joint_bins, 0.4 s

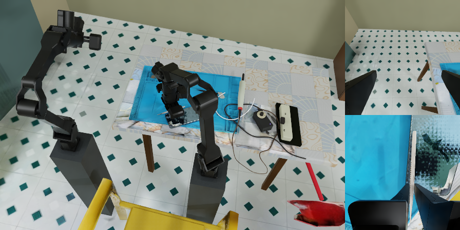R joints 41 105 71 -58 0 98, 238 -85 42, -2 -2 -100, -83 -55 2, 5. L joints 0 70 73 -44 0 1, 354 298 282, 77 0 -64, -1 -100 -1, 86. Camera -535 -261 1148, 56 12 -82, 20 -98 0

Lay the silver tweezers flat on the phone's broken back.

124 121 118 130 128 124 0 128 128 128 128 128 128 255
